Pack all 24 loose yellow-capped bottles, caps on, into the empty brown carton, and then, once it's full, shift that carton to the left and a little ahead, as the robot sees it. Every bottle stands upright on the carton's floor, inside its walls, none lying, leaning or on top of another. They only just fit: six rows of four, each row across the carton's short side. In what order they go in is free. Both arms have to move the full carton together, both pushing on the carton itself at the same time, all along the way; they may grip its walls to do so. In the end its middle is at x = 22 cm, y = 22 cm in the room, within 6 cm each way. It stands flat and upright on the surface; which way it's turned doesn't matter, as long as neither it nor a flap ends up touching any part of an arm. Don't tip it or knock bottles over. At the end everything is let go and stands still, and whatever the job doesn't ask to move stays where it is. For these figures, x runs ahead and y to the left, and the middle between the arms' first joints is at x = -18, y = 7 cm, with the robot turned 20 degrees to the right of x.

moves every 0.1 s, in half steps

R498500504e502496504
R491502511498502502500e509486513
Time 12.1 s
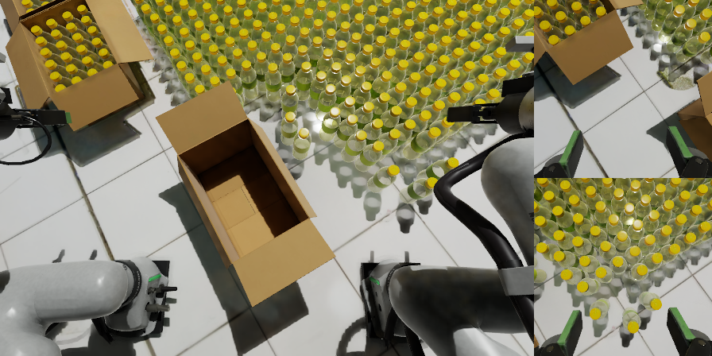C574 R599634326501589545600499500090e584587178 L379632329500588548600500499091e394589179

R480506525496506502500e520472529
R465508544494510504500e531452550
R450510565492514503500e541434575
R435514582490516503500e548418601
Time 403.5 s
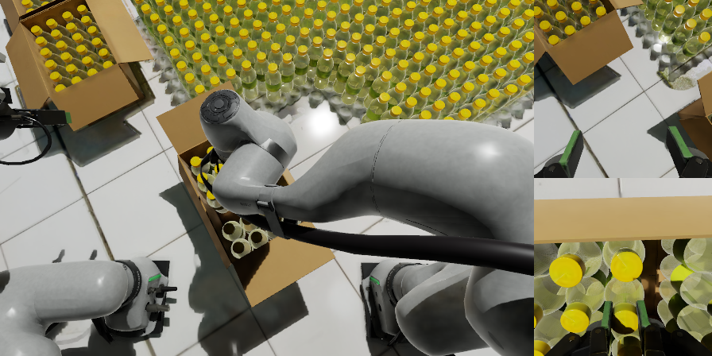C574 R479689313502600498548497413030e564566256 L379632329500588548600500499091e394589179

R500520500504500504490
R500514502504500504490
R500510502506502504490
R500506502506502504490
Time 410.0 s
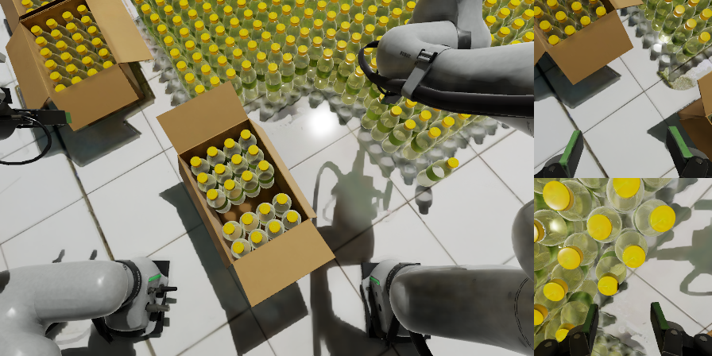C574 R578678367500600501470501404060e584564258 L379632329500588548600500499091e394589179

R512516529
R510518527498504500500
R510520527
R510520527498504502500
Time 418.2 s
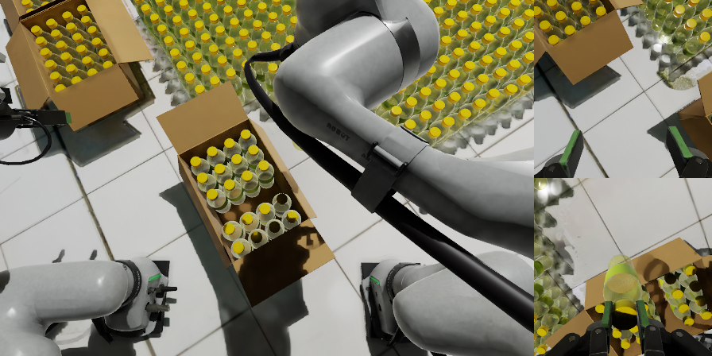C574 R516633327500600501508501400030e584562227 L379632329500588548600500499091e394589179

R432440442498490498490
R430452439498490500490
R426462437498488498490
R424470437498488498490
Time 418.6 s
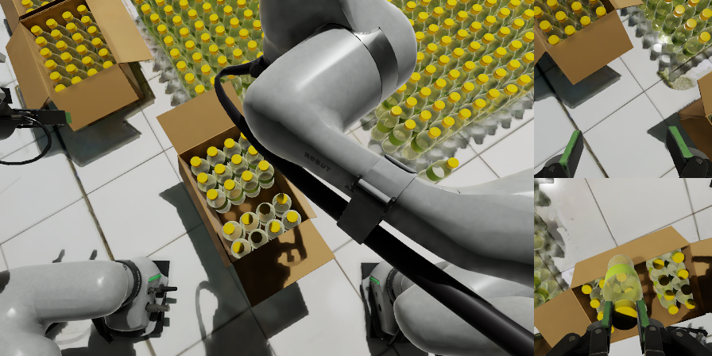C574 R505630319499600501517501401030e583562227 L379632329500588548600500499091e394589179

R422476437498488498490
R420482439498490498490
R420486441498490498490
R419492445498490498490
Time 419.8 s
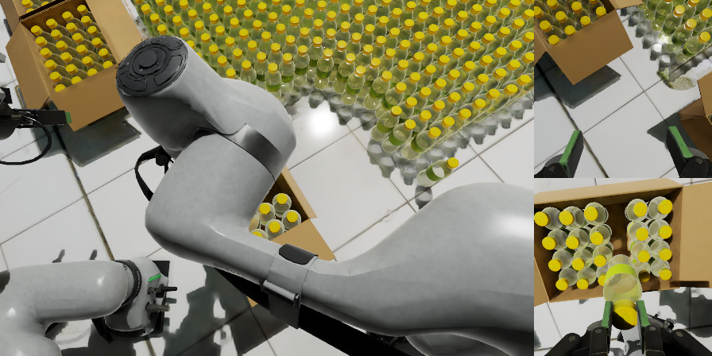C574 R472638293500600498542498409030e575562234 L379632329500588548600500499091e394589179

R447492479504494500490
R457490485504496500490
R462490492504496500490
R468488494
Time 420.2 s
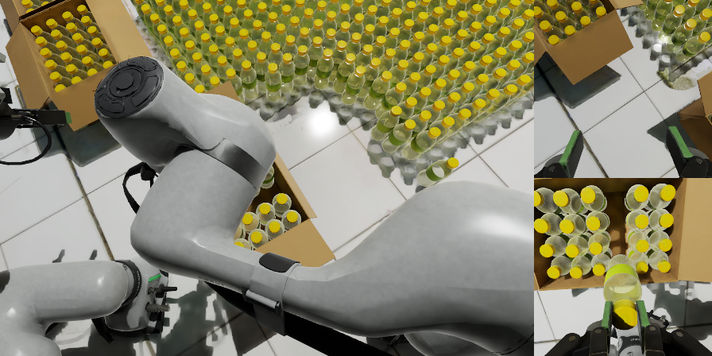C574 R466640289500600498546498411030e573562236 L379632329500588548600500499091e394589179

R476484498
R478484501506500500490
R480486501
R480488499506500500490
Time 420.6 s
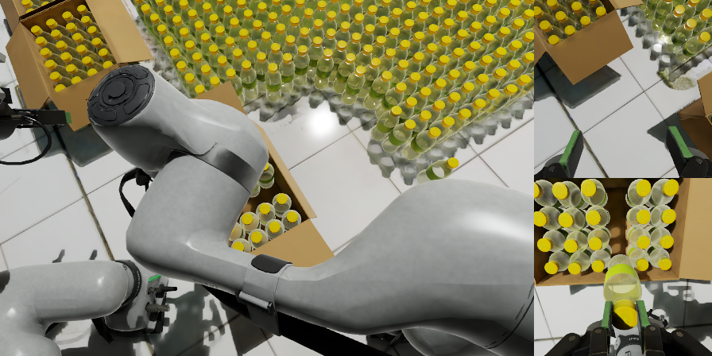C574 R464642288500600498548498412030e572562237 L379632329500588548600500499091e394589179

R480490499506500500490
R482490499506500500490
R486486503
R490482505
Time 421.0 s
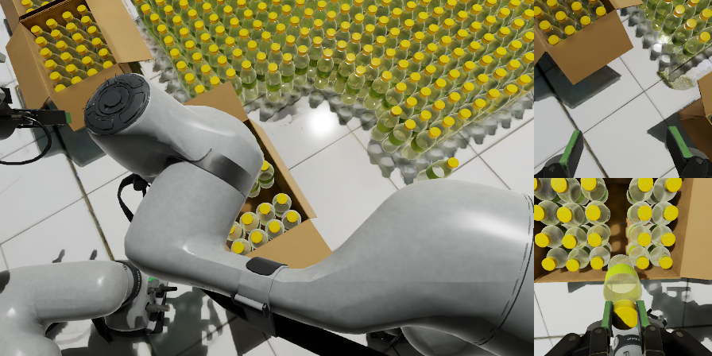C574 R463643287500600498549498413030e571562238 L379632329500588548600500499091e394589179

R494480506
R494478506506504498490
R494478506506504500490
R494480504
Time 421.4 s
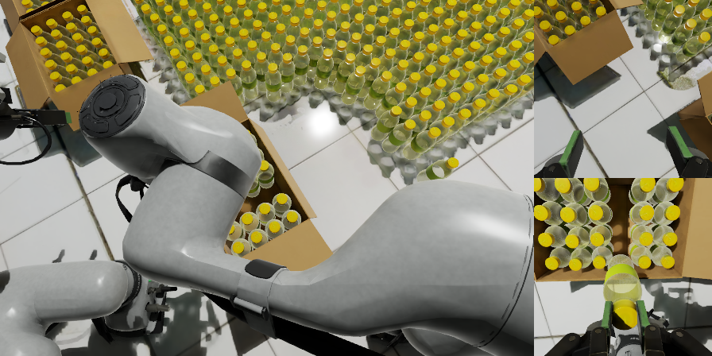C574 R462642287499600499549500413030e571563238 L379632329500588548600500499091e394589179

R498484504
R502492504
R506496502
R508500503
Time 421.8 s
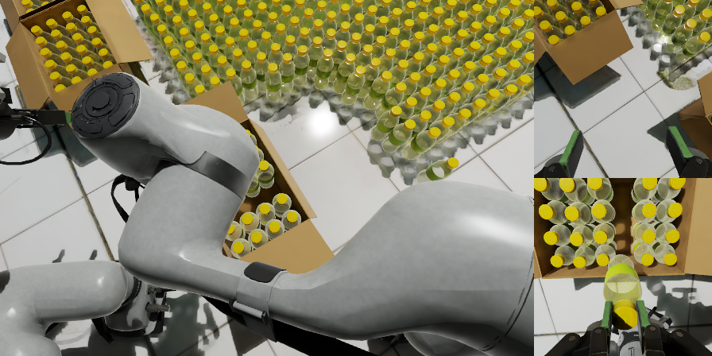C574 R461640288499600501548501412030e571563238 L379632329500588548600500499091e394589179

R508500501
R506500498
hold
hold
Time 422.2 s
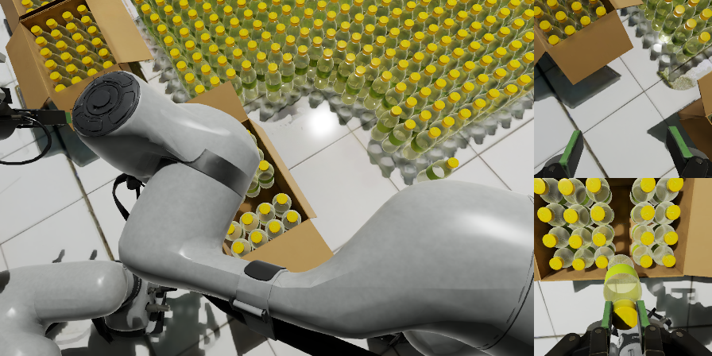C574 R462641288500600500548500412030e571563238 L379632329500588548600500499091e394589179

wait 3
R502512498
R504524498
R504546496
R502566498
R494586498
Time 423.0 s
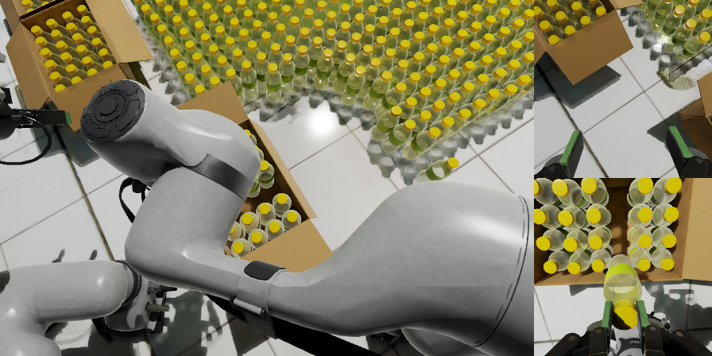C574 R463645287501600499548499412030e570563239 L379632329500588548600500499091e394589179

R488600497
R486608497
R486610497
R490608499
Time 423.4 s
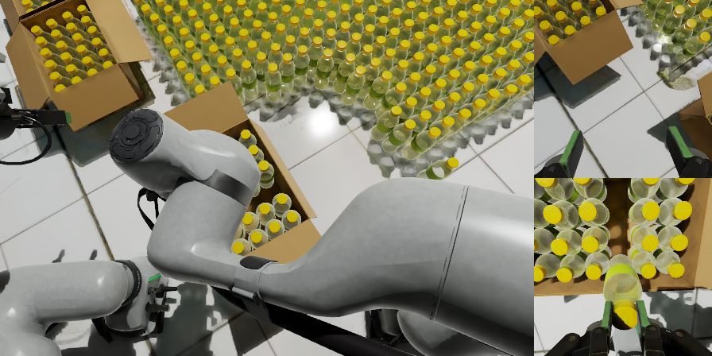C574 R462659286501600499548499412030e568563242 L379632329500588548600500499091e394589179

R492606499
R494606500
R494604498
R494578498
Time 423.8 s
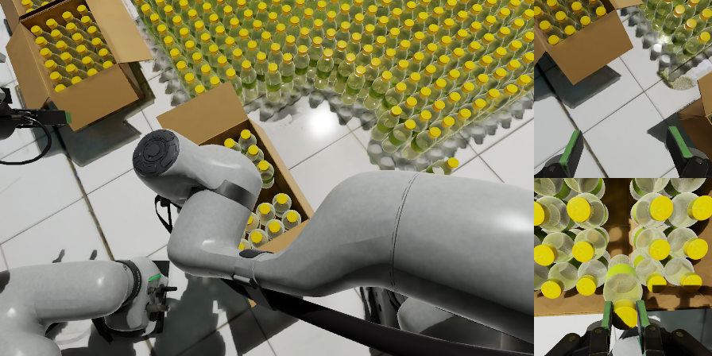C574 R462673287501600499548498412030e565564246 L379632329500588548600500499091e394589179

R492570497
R492562497
R492556496
R494554496
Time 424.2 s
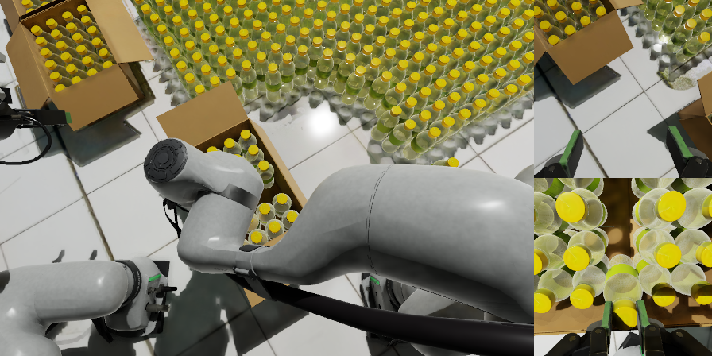C574 R461681287501600499548498412030e562565250 L379632329500588548600500499091e394589179

R494548496
R494544496
R494536496
R494532494
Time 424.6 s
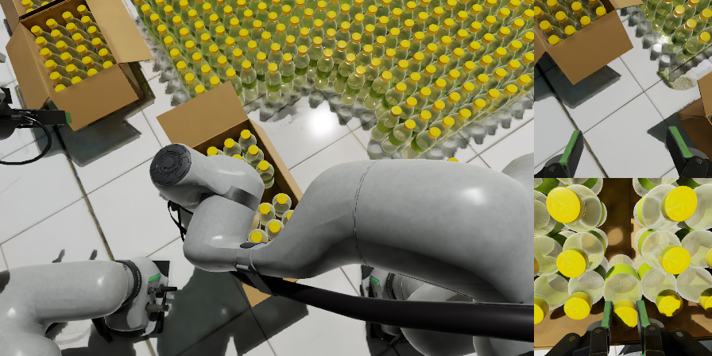C574 R461685287501600499548498412030e561566252 L379632329500588548600500499091e394589179

R494530494
R494530494
R496530496
R496528496
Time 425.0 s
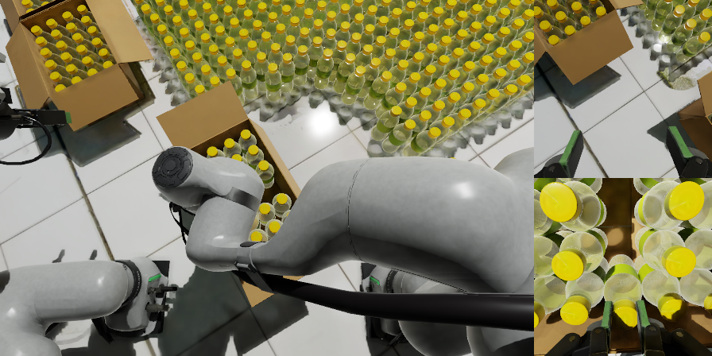C574 R461688287501600499548498412030e560567253 L379632329500588548600500499091e394589179

R496524496
R496518496
R496516496
R498514496
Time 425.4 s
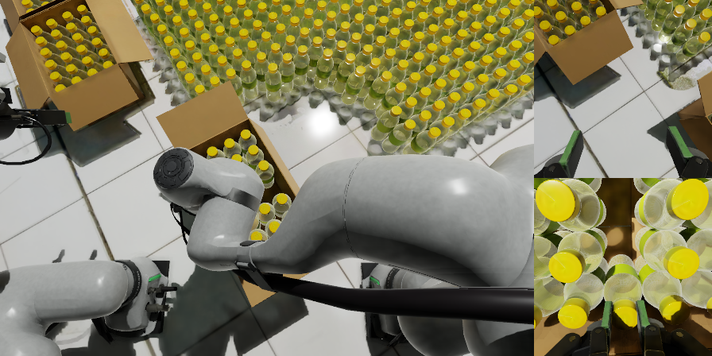C574 R461689287501600499548498412030e560567254 L379632329500588548600500499091e394589179

R498512496
R498510496
R500506498
R500506498
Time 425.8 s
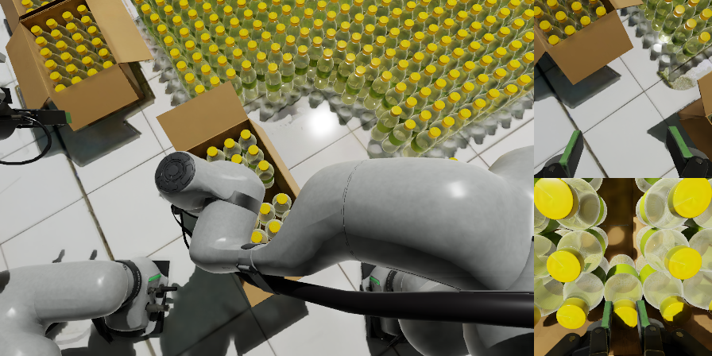C574 R461690287500600500548500412030e559567253 L379632329500588548600500499091e394589179

R500506498
R500506498
R500506498
R500506498500500500514
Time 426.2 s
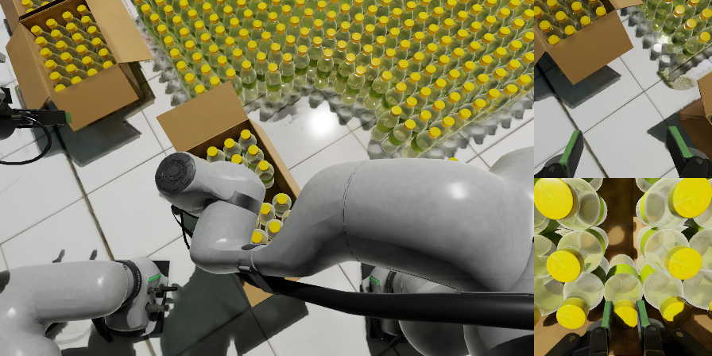C574 R461690287500600500548500412030e559567253 L379632329500588548600500499091e394589179

R500506498500500500508
R500506498500500500508
R502508496
R506508496
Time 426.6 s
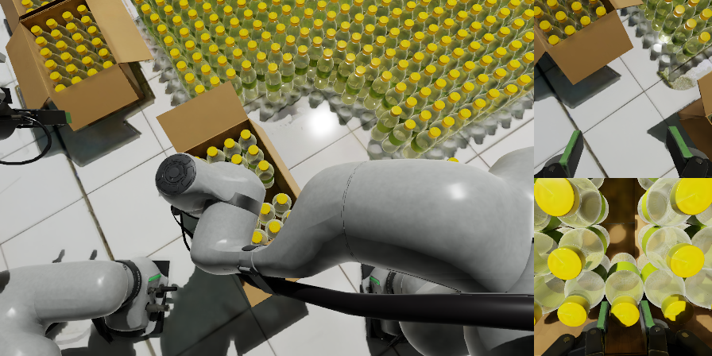C574 R460690286499600501548501412037e559567253 L379632329500588548600500499091e394589179

R506506498
R504504500
hold
hold
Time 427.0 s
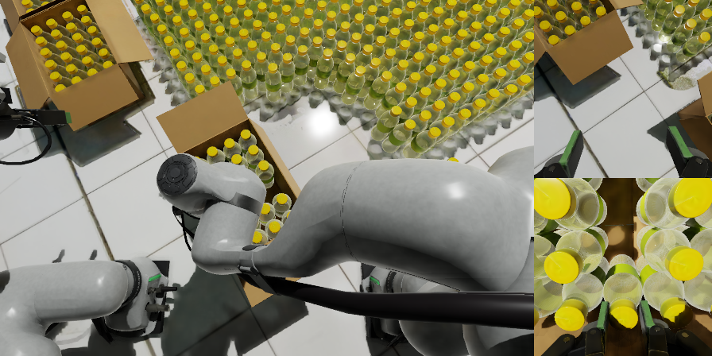C574 R461691286500600500548500412037e559567253 L379632329500588548600500499091e394589179

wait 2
R500482500
R502464502
R510432507
R519404509
R547410519498502500500
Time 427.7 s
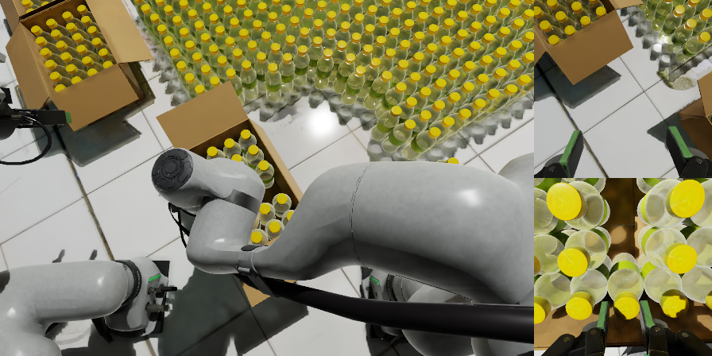C574 R461684288500600501547501412037e561566251 L379632329500588548600500499091e394589179

R570428530498506500500
R590456540498508500500
R602478542498510498500
R606490541496510498522
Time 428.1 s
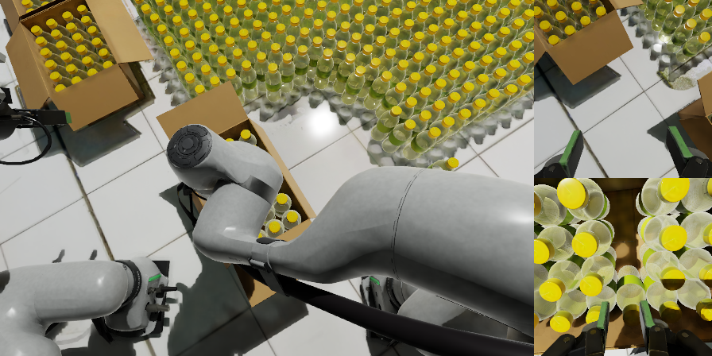C574 R470678295500600501541501409038e567564245 L379632329500588548600500499091e394589179

R606492537496510498522
R604490537498510500520
R602488535498510500511
R600488534498510502500
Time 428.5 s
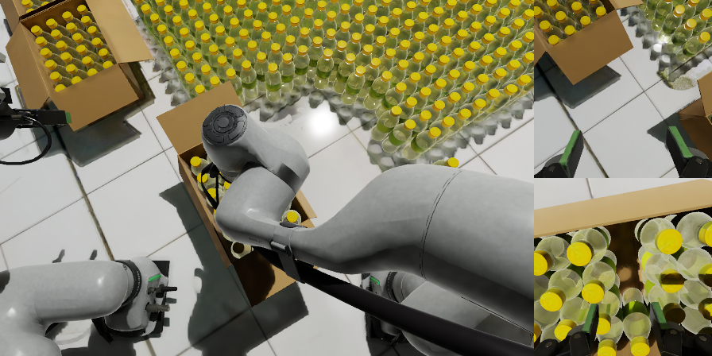C574 R484679302501600500535500406059e572562241 L379632329500588548600500499091e394589179

R598488534498510502500
R598490536498510502500
R598490536500510502500
R596490536500510502500
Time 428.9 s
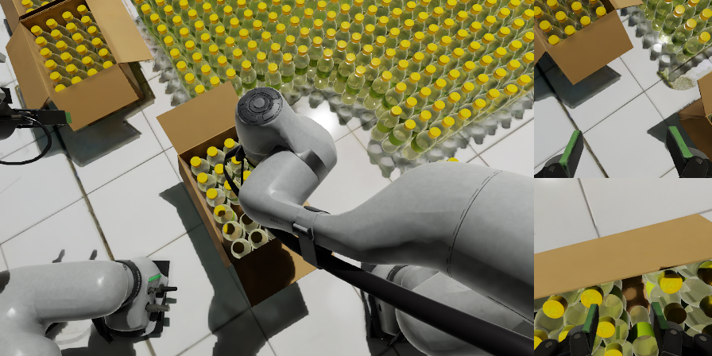C574 R497678309502600500528500404059e576562237 L379632329500588548600500499091e394589179

R594490536500510504500
R594490536498510504500
R592492536498510504500
R592492538500510504500
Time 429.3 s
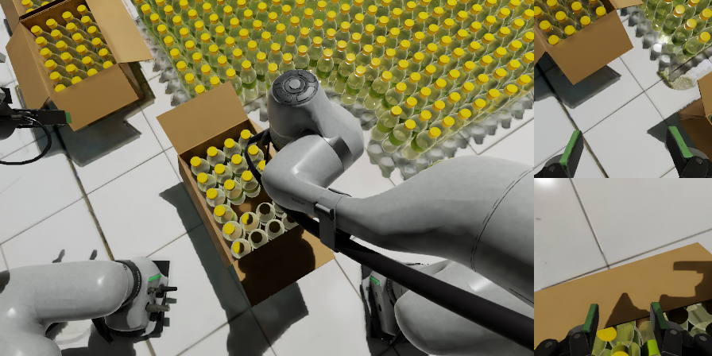C574 R510678317501600500521500402059e579562235 L379632329500588548600500499091e394589179

R590492536500510504500
R590492536500510504500
R590492538500510504500
R590492540500510502500
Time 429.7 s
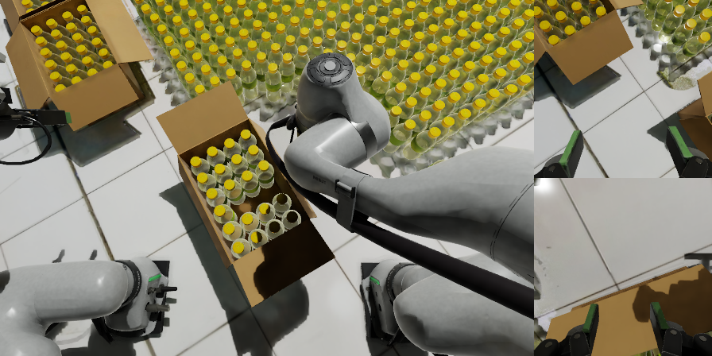C574 R522678323501600499514499401059e581561234 L379632329500588548600500499091e394589179

R590492542500508502500
R592494542502508500500
R592494542502508500500
R594494542502508500500
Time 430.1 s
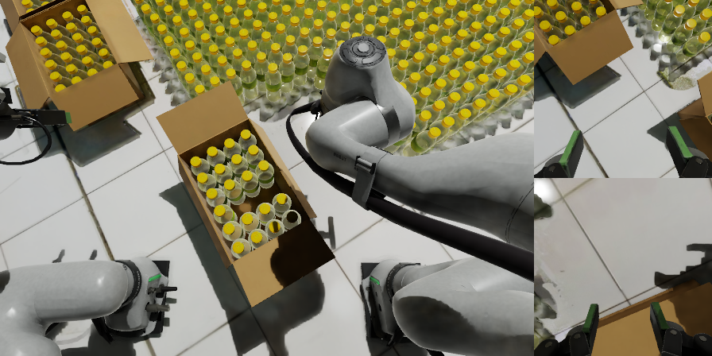C574 R535678331500600499507499400059e582561234 L379632329500588548600500499091e394589179

R592494542502508500500
R592494542502508500500
R589494544502508500500
R589494548502508500500
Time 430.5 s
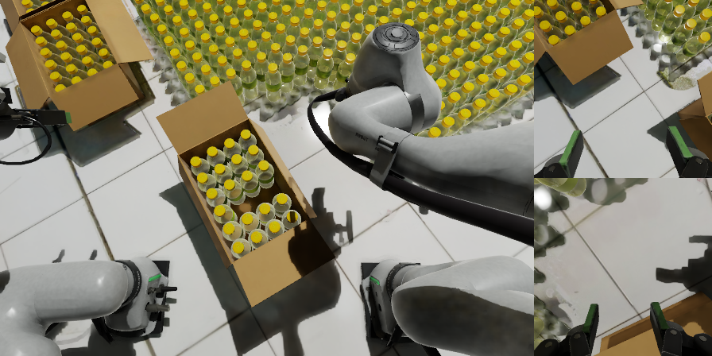C574 R548678337500600499500499400059e584561235 L379632329500588548600500499091e394589179

R587496550502508500500
R587496554500508500500
R585498557500508500500
R584500559500508500500
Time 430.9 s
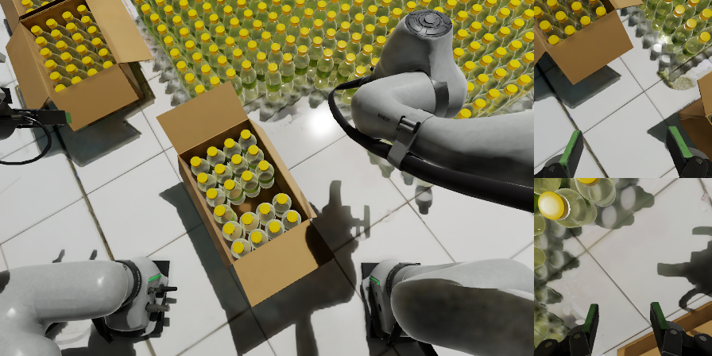C574 R561677343500600500493500400059e584561237 L379632329500588548600500499091e394589179

R584500561500508500500
R586502562500508500500
R586502562500508500500
R582504559500508500500
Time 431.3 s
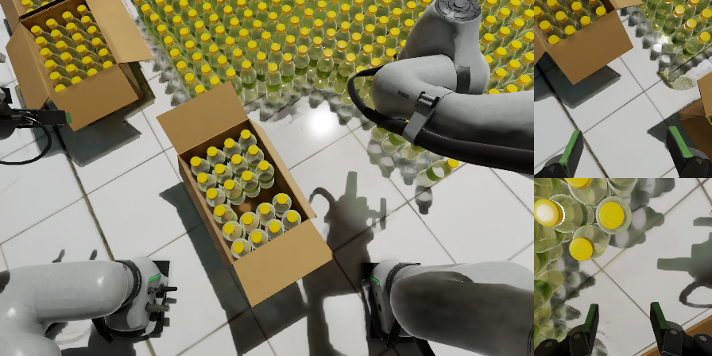C574 R573677350500600500486500401059e585562242 L379632329500588548600500499091e394589179

R573506553500506500500
R561506546500504500500
R540504535
R532504530500502500500
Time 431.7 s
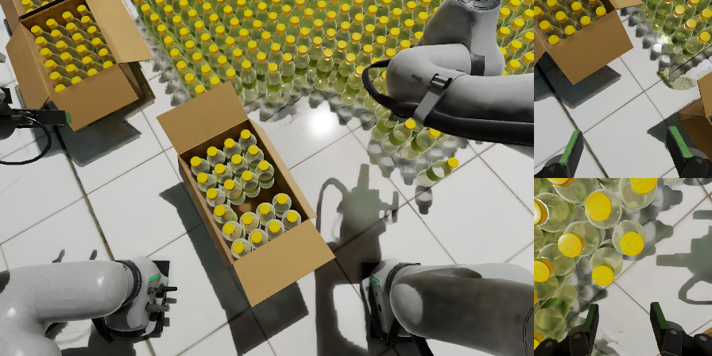C574 R581678355500600500481500402059e585562247 L379632329500588548600500499091e394589179

R528506528
R528506526500502500500
R527504522
R523506519500502500500
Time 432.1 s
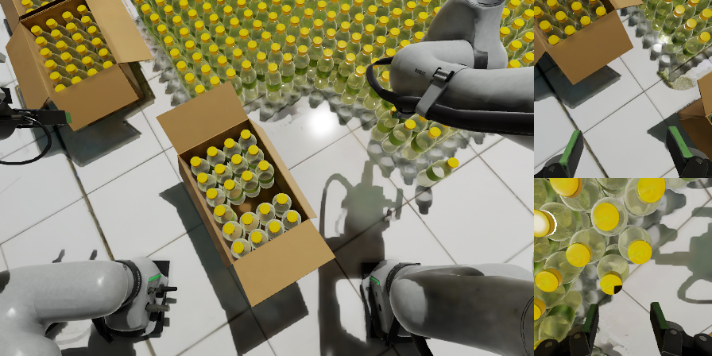C574 R585679357500600499479499402059e586562250 L379632329500588548600500499091e394589179

R521508519
R521508519
R521510519502502500500
R519508517
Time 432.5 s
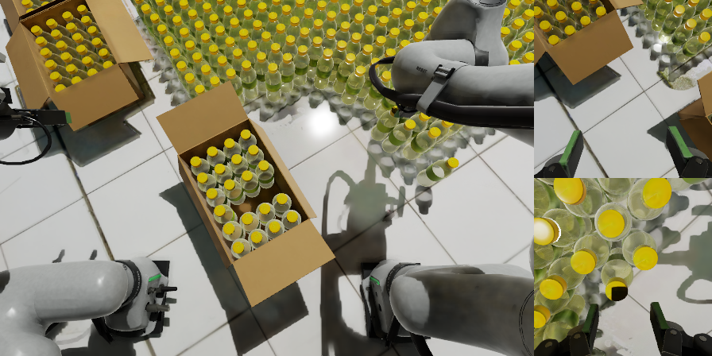C574 R587681358500600499477500403059e586563252 L379632329500588548600500499091e394589179

R515506515
R511502513
R507498510
R507498510
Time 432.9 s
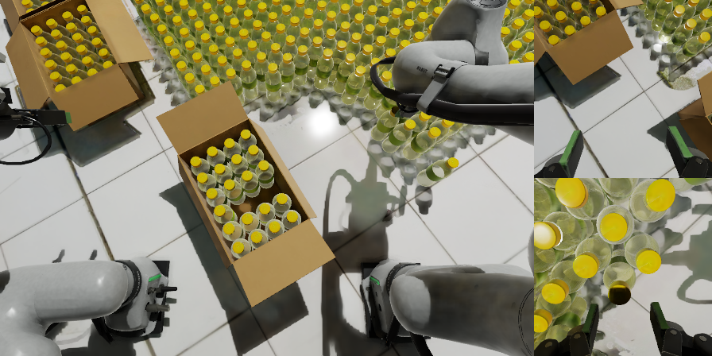C574 R587682359500600500476500403059e586563252 L379632329500588548600500499091e394589179

R505498510
R505498508
R502500506
hold
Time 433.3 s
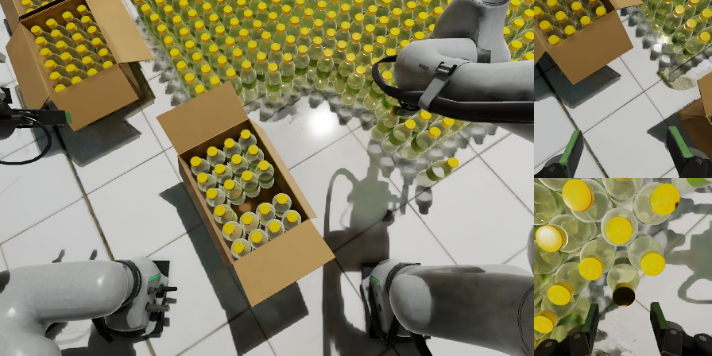C574 R589681360500600500476500403059e586563253 L379632329500588548600500499091e394589179

hold
R496500500
hold
hold
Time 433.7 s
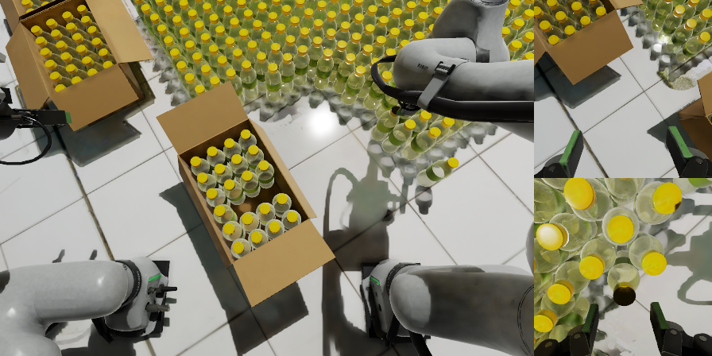C574 R588681360501600500477500403059e586563254 L379632329500588548600500499091e394589179

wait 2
R498514500
R498528504
R498538502
R498544500
R498542496
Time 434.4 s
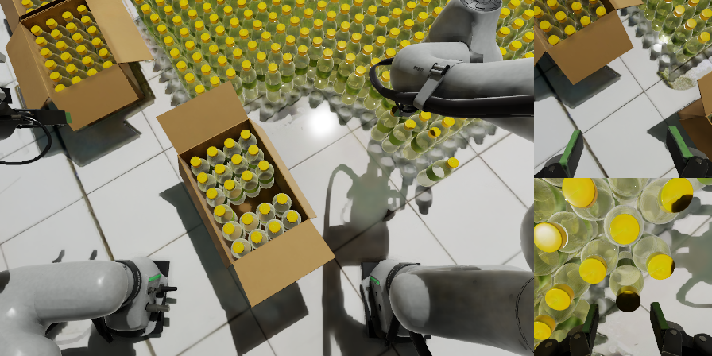C574 R588686361500600500477500403059e585564256 L379632329500588548600500499091e394589179

R498538494
R499532492
R499530492
R499526492
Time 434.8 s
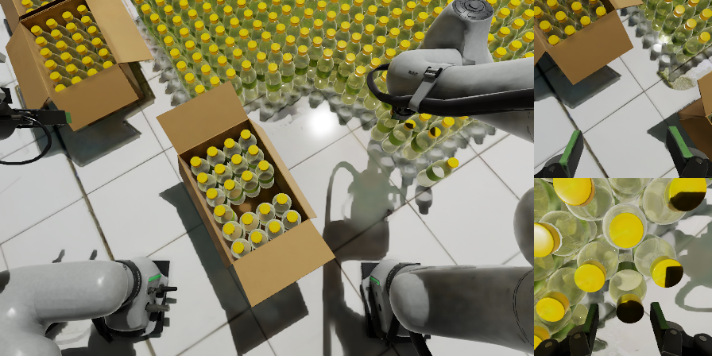C574 R588690362501600500477500403059e585564259 L379632329500588548600500499091e394589179

R499522490
R499516490
R499510490
R499506490500500502460
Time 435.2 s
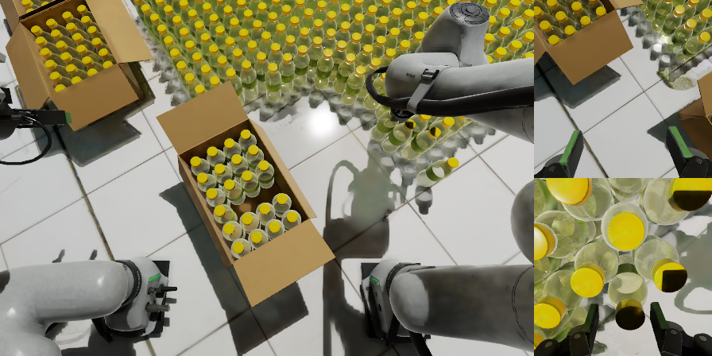C574 R588692361500600500477500403058e585565260 L379632329500588548600500499091e394589179

R499504490500500502460
R499504490500500502460
R499504492500500500460
R498500494500500500462
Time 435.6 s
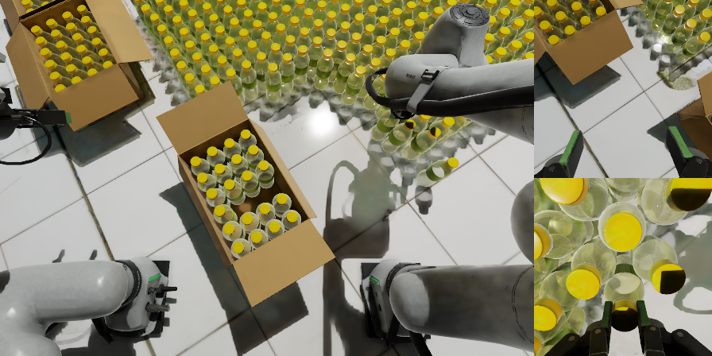C574 R588693361500600500477500403030e585565260 L379632329500588548600500499091e394589179

R498498496500500500470
R498498496500500500470
R498498496500500500470
R498498496
hold
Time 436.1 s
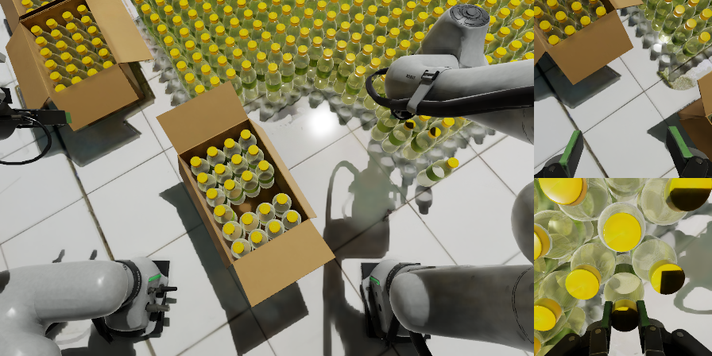C574 R588693360500600500477500403030e585565260 L379632329500588548600500499091e394589179

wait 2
R492482497
R486464497
R465440488500494500490
R447416479500488500490
R420396461500484500490
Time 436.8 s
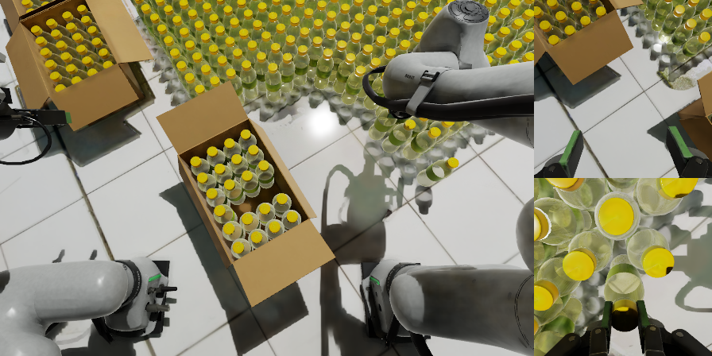C574 R583688359499600500481500402030e585564256 L379632329500588548600500499091e394589179

R401386444500482498490
R392382433500482498490
R390382427500482498490
R393382425500484498490
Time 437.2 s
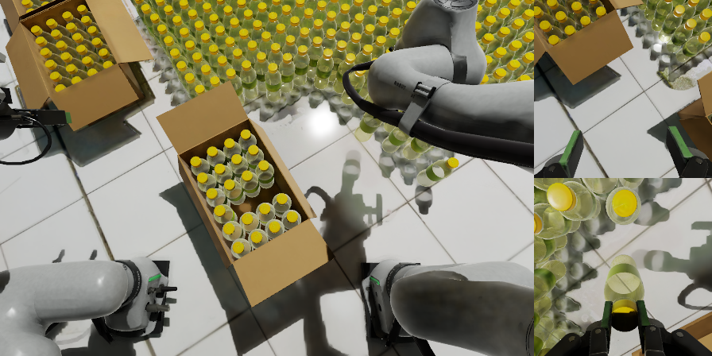C574 R567673351499600500493500400030e584562242 L379632329500588548600500499091e394589179

R395384425500484498490
R395386425500486498490
R395386425500486500490
R396384427500486500490
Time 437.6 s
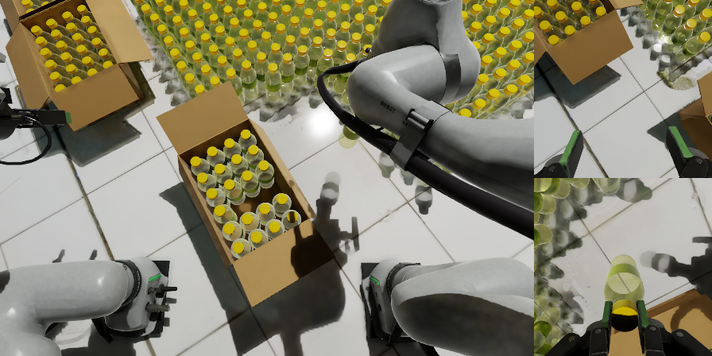C574 R550659339499600500504500400030e585562229 L379632329500588548600500499091e394589179

R396380431500486500490
R396376435500486498490
R392376437500486498490
R401392446500486498490
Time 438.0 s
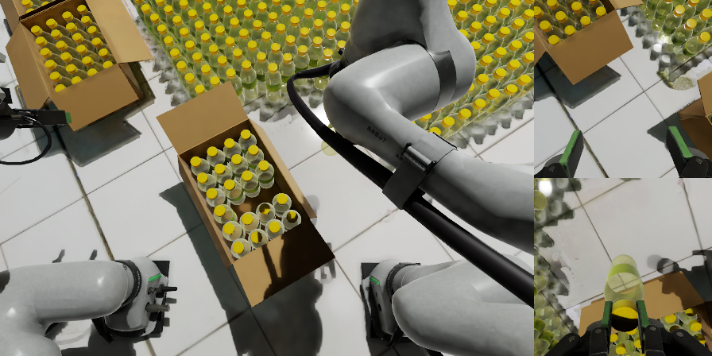C574 R535645328500600500515500401030e587563221 L379632329500588548600500499091e394589179

R413406454500486500490
R420426461498486500490
R422438463498486500490
R418454463498486500490
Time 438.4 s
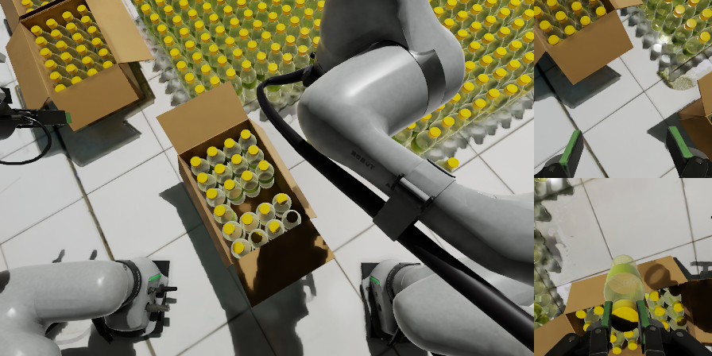C574 R523637321499600501525501403030e588563219 L379632329500588548600500499091e394589179

R412464460498484500490
R410476458496484498490
R408486458496484498490
R412494464496486498490
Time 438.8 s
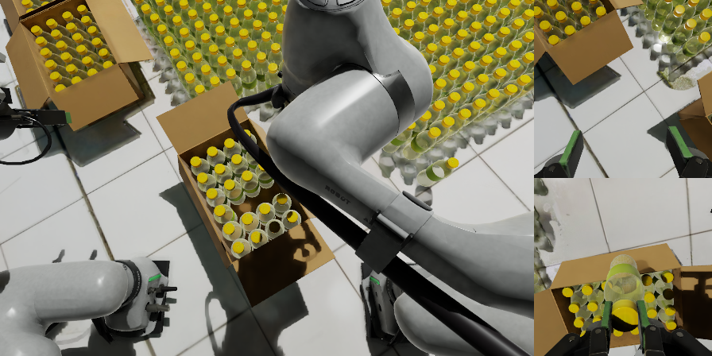C574 R511636313500600501536501407030e587563219 L379632329500588548600500499091e394589179

R418496471496488500490
R429496481498492500490
R437494490498492502490
R444494494500494502490
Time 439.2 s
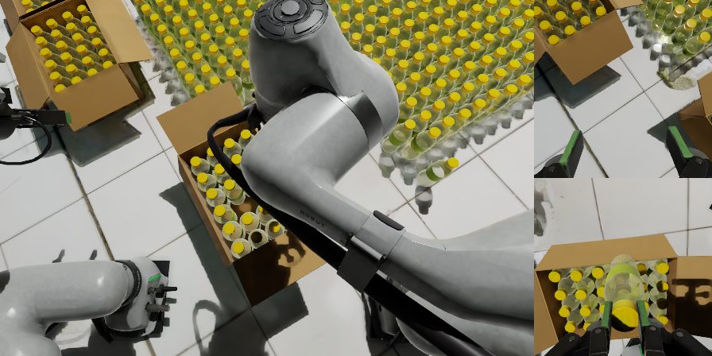C574 R504639308501600500543500410030e586563221 L379632329500588548600500499091e394589179

R448492499500494502490
R454492501
R462488506
R465488508500498502490
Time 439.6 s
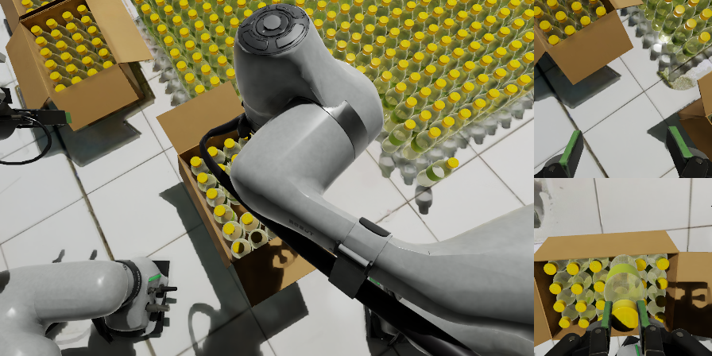C574 R500640306501600500546499411030e585563222 L379632329500588548600500499091e394589179

R465490508
R465492508500496504490
R463494508
R467494508
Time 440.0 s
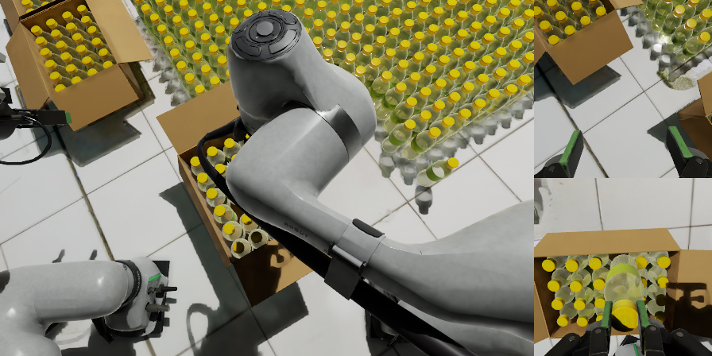C574 R498642305501600500547499412030e585563223 L379632329500588548600500499091e394589179

R471490508
R475488508
R477486511
R479484511
R479484511
R479484511
